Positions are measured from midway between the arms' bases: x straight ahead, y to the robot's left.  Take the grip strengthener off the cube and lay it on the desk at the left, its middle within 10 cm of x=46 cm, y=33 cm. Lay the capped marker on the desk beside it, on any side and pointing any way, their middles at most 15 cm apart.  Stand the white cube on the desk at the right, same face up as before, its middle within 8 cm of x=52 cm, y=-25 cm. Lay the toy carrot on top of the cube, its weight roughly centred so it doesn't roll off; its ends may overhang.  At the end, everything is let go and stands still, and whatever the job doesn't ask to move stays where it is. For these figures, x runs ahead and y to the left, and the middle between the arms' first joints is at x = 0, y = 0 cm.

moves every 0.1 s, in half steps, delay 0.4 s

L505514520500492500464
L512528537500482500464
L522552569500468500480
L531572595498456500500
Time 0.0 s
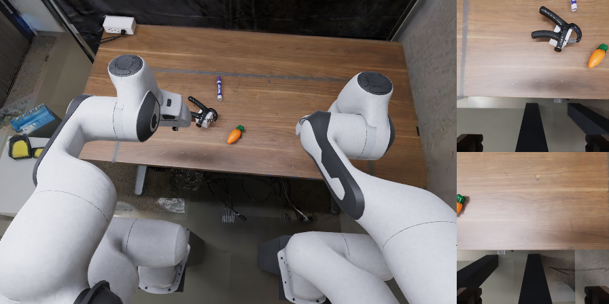C569 R574687330499600499600501493079e568602215 L450687340501600500600499495079e442601225

L540592620494448500507
L543606636492442500500
L545614646492438500500
L546618652492436498500
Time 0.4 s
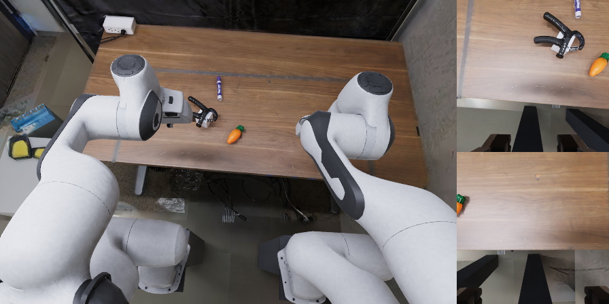C569 R574687330499600499600501493079e568602215 L452690346501600503600498506042e443599233

L546618652494436498500
L546616654494436498500
L542612648496438500500
L541610644496440500500
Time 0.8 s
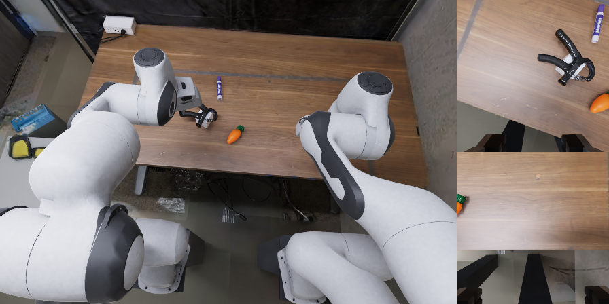C569 R574687330499600499600501493079e568602215 L457703363500600502594499534042e446596257

L536598626498448500500
L534586610498456502500
L528568587498466502500
L522552569500474502500
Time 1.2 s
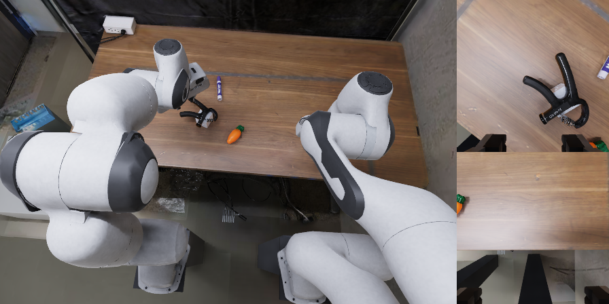C569 R574687330499600499600501493079e568602215 L463715379501600501581499558042e448598281

L515538551500480502500
L508528540500486502500
L505520528502490502500
L503516520500494504500
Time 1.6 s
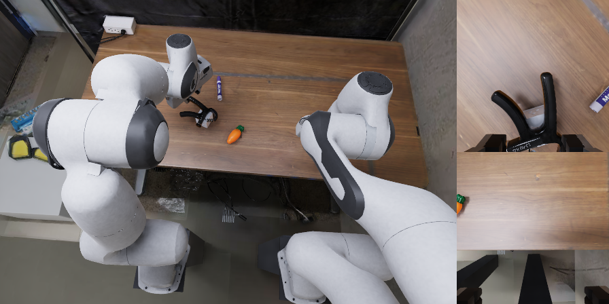C569 R574687330499600499600501493079e568602215 L467727394501600499566500575042e449606299

L503514512
L503512510
L502512508
L500512508
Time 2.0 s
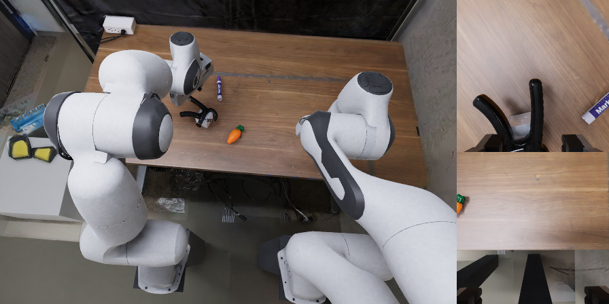C569 R574687330499600499600501493079e568602215 L468729398501600500562499578042e449609304

L500512506
L500512506
L502512506
L502510506
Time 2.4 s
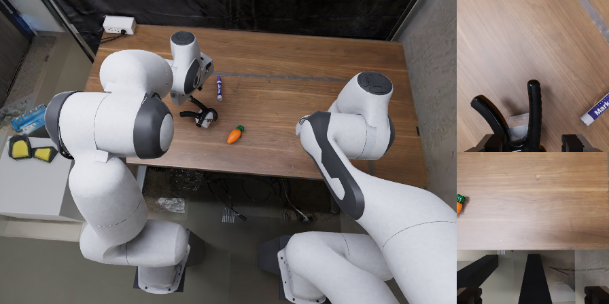C569 R574687330499600499600501493079e568602215 L468729398501600500562499578042e449609304

L502508506
L500506504
L500506504
L500506504
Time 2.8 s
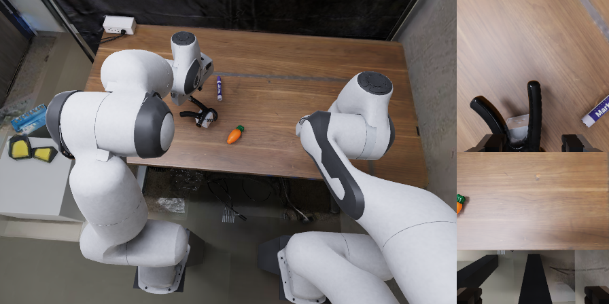C569 R574687330499600499600501493079e568602215 L468729398501600500562500579042e450610304

L500506502
L500504502
L500504502
L502504502
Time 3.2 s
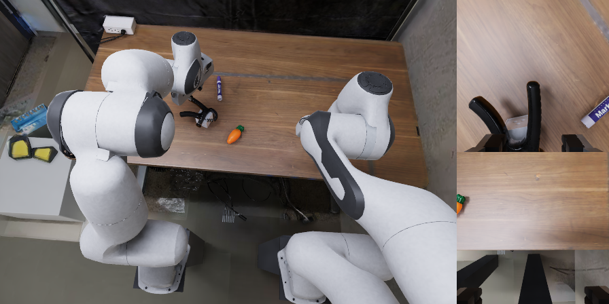C569 R574687330499600499600501493079e568602215 L468730399500600500562500579042e450610305

L502504502
L502504502
L500504502
L500504502
L500504502
L500504502
hold
L502526502
L504548504500502500500
L504566506
L504576508
L502570508
L502558508
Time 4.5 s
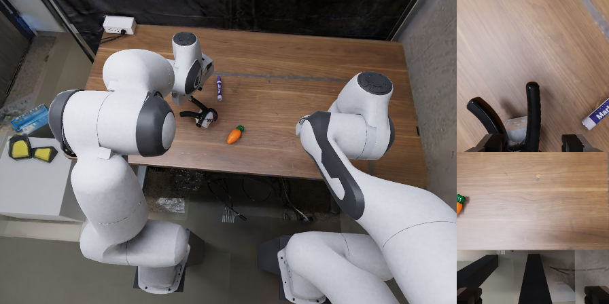C569 R574687330499600499600501493079e568602215 L469731399500600499561501579042e450611306

L500544508
L500532508
L500524508
L500518506
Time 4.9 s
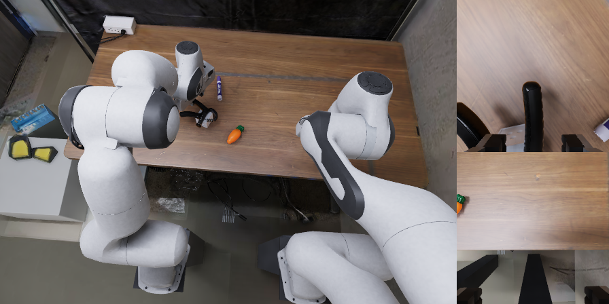C569 R574687330499600499600501493079e568602215 L469743399499600498562502578042e451615312

L502514506
L502512506
L502508506
L500504504
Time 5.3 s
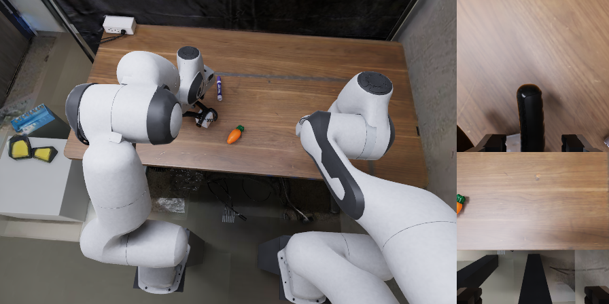C569 R574687330499600499600501493079e568602215 L469747399499600498562502578042e451618315

R481510511 L500502504504502498460
R461520522500504500500 L500500504504502498460
R430538540500508500500 L500500504504502498474
R403554555498510500500 L500500502504502498481
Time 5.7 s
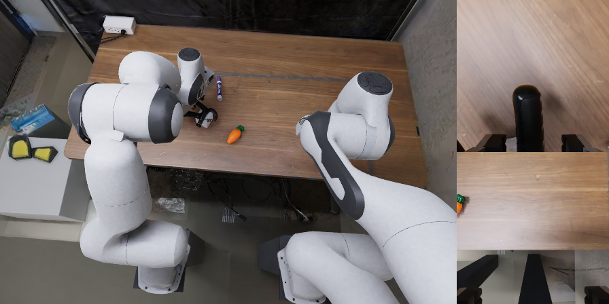C569 R574687330499600499600501493079e568602216 L469749399499600498562502578042e451619315

R381570568496512500500 L500500502504502498481
R370578577496514500500 L500500502504502498481
R364582585494516502500
R362584589494516502500
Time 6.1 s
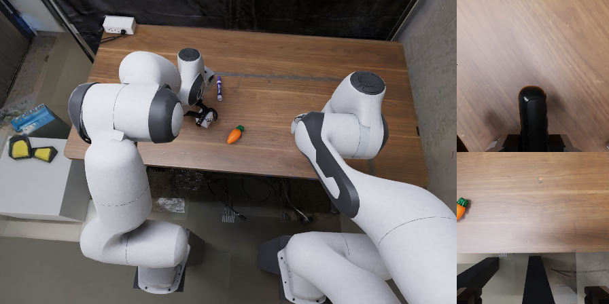C569 R569689333500600501600500491079e567601218 L469749399500600498562502578019e451619316

R362584591494516502500 L496474500
R360584591494516504500 L494450496
R360586591494516504500 L459436484500496500490
R361586593494516502500 L424426472500490500490
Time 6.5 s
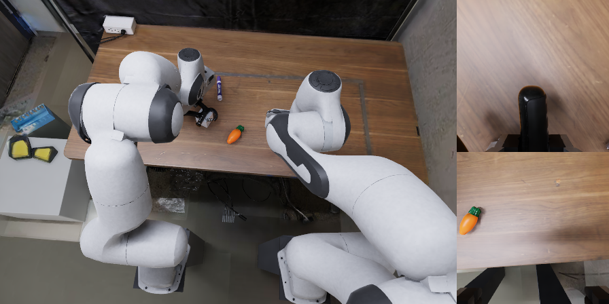C569 R551698341501600502599499486079e566597233 L469749400500600499562501578019e451619316

R363588593496516500500 L383438452498484500490
R361588595496516500500 L359454437496482498490
R361590593496516502500 L352476427494480498490
R359590593496516502500 L354490427496478496490
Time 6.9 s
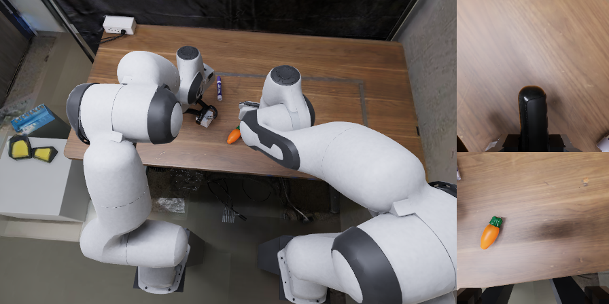C569 R530709353500600502598500478079e562596257 L466744401500600502561499579019e450617313

R359592595496516500500 L370506432498480496490
R359592595498516500500 L385514440500480496490
R365590593498516500500 L409518449500484496490
R372588591498516498500 L428518458500488496490
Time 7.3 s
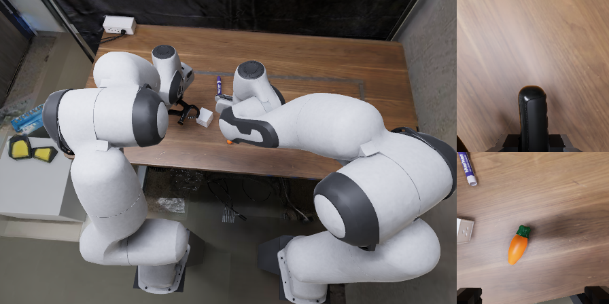C569 R511718364500600501596500471079e558601278 L444742395498600500552501585019e444613309

R390578582498514498500 L450514468502492496490
R408568573498512496500 L465514478502494496490
R431554560498510496500 L479510483500494496490
R448542549498508494500 L485508487
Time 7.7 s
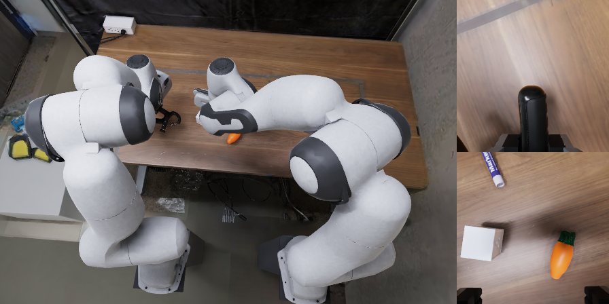C569 R493727373499600501594502465079e552610294 L428745389498600500544501590019e439612308

R464530538500506494500 L492504490
R474522531500504494500 L496500492
R483516523500502494500 L498498494
R489514517 L500498494
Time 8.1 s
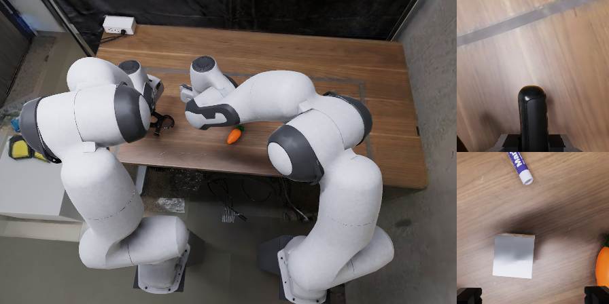C569 R479736382498600500592502460079e545621305 L422747386498600499541501591019e437613308

R495512512 L500498494
R497510510 L500498494
R496510508 L500498494
R496510508 L500498494
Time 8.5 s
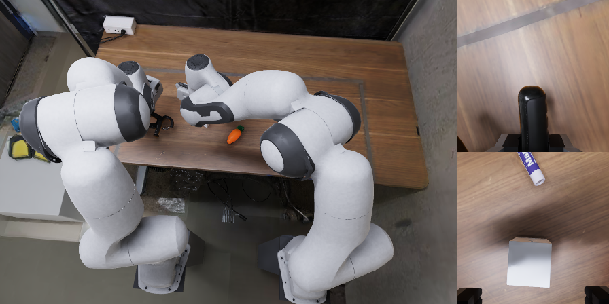C569 R476738384498600500591502459079e543625307 L421748386498600499540501592019e437613308

R496510506 L500498494
R498510506 L500496494
R498510506 L500496496
R498510508 L500496496
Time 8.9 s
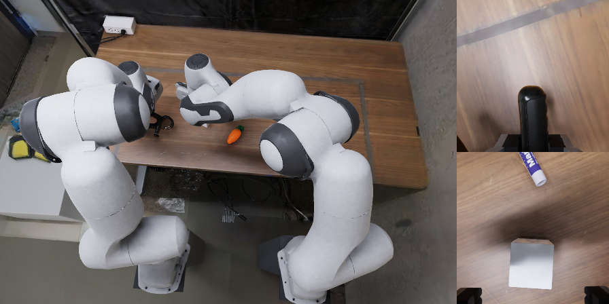C569 R476738385498600500591502459079e542625307 L421748386499600499540501592019e436613308

R498510508 L502494498
R498510508 L502494498
R498510506 L502494498
R498510506 L502494498
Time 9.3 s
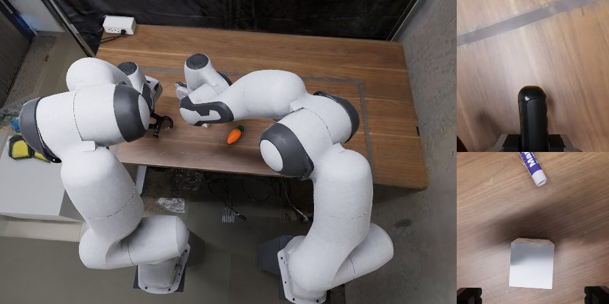C569 R476738385498600500591502459079e542625307 L421748385500600499540501592019e436613308

R496510506 L502494498
R496508506 L502494498
R498508506 L502494498
R498506506 L502494498
R498506504 L502496498
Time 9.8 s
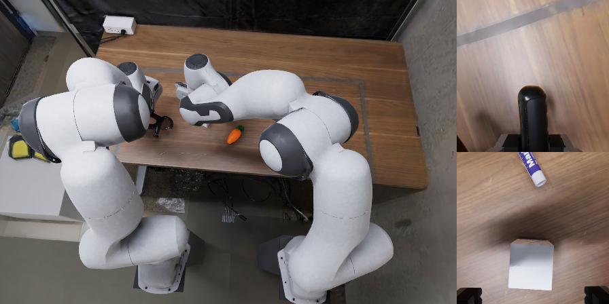C569 R476738385499600500591501459079e542626307 L421748385500600499540501592019e436613308

R498506504 L502496498
R498506504
R498506504
R498506504
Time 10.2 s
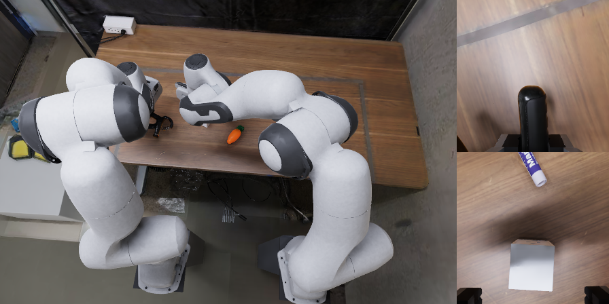C569 R476738385499600500591501459079e542626308 L421748385500600500540501592019e436613308

R498506504
R498504504
hold
hold
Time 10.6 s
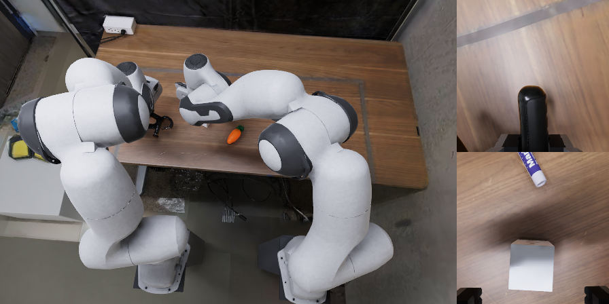C569 R476739385500600500591500459079e542626308 L421748385500600500540500592019e436612308

hold
hold
hold
hold
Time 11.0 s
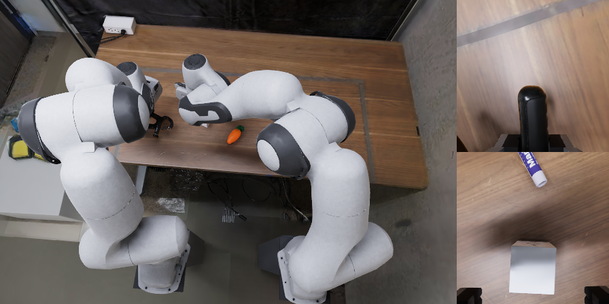C569 R476739386500600500591500459079e541627308 L421748385500600500540500592019e436612308

R500522504500510500500
R499544510500520500500
R499564510500516500500
R495574510500510502500
R492570508502504504500
R493560510504502504500
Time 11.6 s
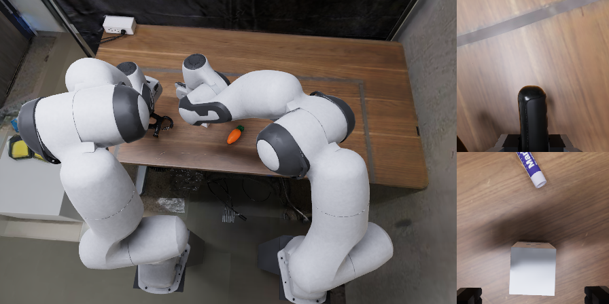C569 R476740386501600499590499457079e541628309 L421748385500600500540500592019e436612308

R493546510504502504500 L508516500
R493534510504502504500 L514534499
R492526508504502506500 L516548499
R492520508504500506500 L516558503
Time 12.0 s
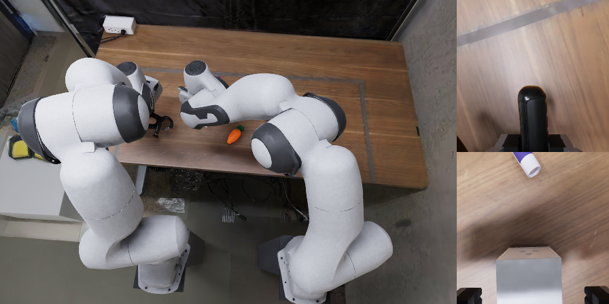C569 R477750386502600498588497452079e539633311 L421748385500600500540500592019e436612308

R492516508504500504500 L510560505
R494514508 L506558508
R494510508504500504460 L503550512
R494508506504500504460 L503542514
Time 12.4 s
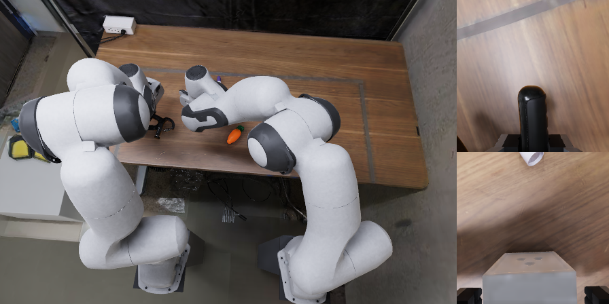C569 R477755386502600498587497451079e537636313 L423750384500600499541501591019e436613309

R494506506504500504460 L501536516
R494504506504500504460 L501532518
R494504506504500504460 L501530520
R494504506504500504460 L501528520
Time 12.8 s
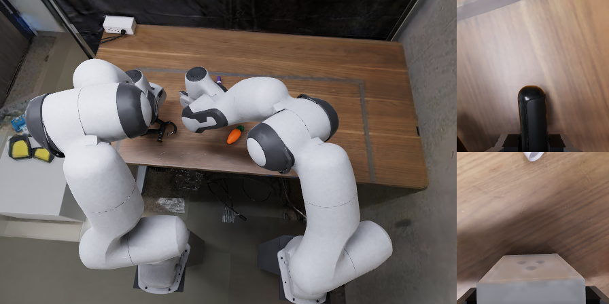C569 R476757387502600498587497452058e537637314 L423756383501600499541501591019e436616312

R494504504504500506490 L501526518
R496504504 L501522518
R498476502 L501520518502498502523
R500448500 L501518518502498502523
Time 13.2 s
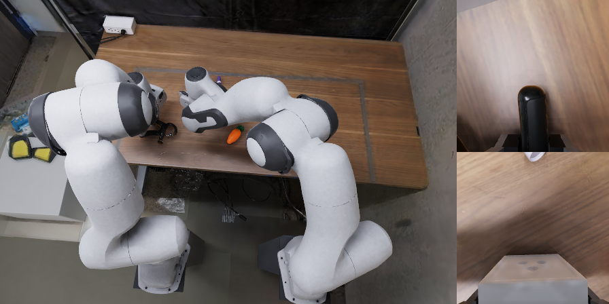C569 R476757387502600498587497452052e537637314 L423758383501600499541501591019e436617314

R514410497 L501516518502498502522
R530376494 L503514516
R581388484 L503488514502504502500
R629416471 L503460514502508502500
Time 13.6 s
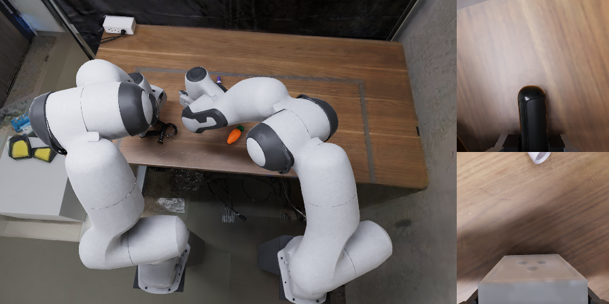C569 R475757388501600500588499452052e537637313 L423759383501600499541501591029e436618314

R666450462492498500490 L517432511500532502525
R682474455492498502490 L528412503500552500525
R680484455494496504490 L558416489498568502514
R676484453496496504490 L579428476498576502500
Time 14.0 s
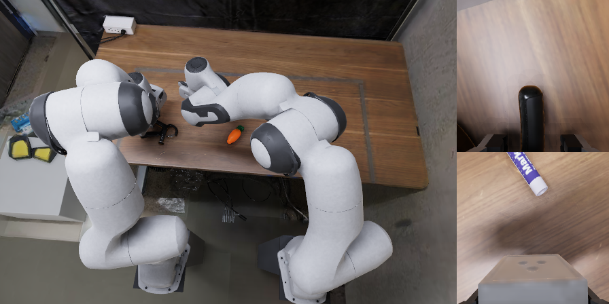C569 R481743391501600503587501450052e541630310 L423757384500600500541500591041e436617313

R672484453496496504490 L604456465496578504500
R668482453498496506490 L620478458496580504500
R666482456498496506490 L630492457496580504500
R666484456498496506490 L634500459496580504500
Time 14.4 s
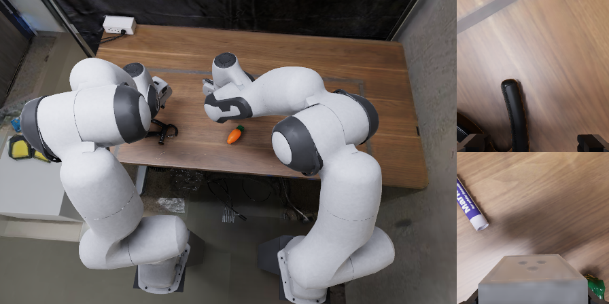C569 R503742391502600501586498450052e550622307 L429747386501600502562498579066e437612307

R664488456500496506490 L634500463498580504500
R662490456500494506490 L633500467498580504500
R654494458500494504490 L633500469500580504500
R646496459500496504490 L631500469500580504500
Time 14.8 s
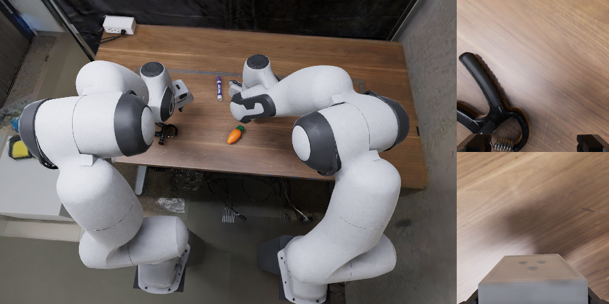C569 R528742389502600500586498449052e560617305 L447742381501600501588498548066e442608302

R622496462500496504490 L631500471500580504500
R602496465500496506490 L631500471500578504500
R572494466500496506490 L629502473498578504500
R553492469500496506490 L627502478498576504500
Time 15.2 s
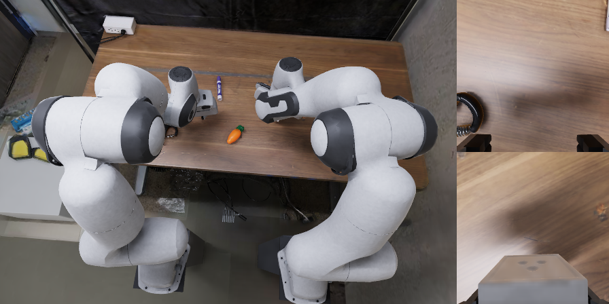C569 R553743387502600500586498450052e568614302 L469742376501600500600499509066e447607300

R535490470500496506490 L611504484498566504500
R525490473500496506490 L596508493498558504500
R515490473502496504490 L572514500498544504500
R509488474502496504490 L556518505498534504500
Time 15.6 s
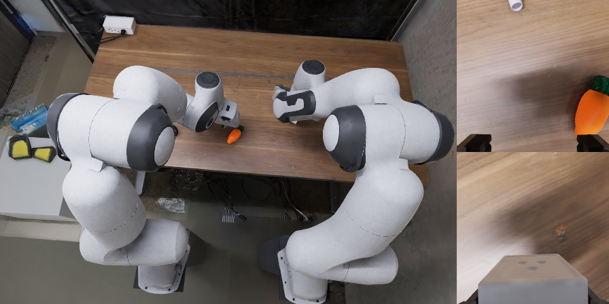C569 R570745385502600499586498450052e573614302 L492740370502600501594499465066e452607299

R505488474502496504490 L538520508496524504500
R503488474500496504490 L530520508496518504500
R503488476500496504490 L521518511496512502500
R503488476 L515516511496508502500
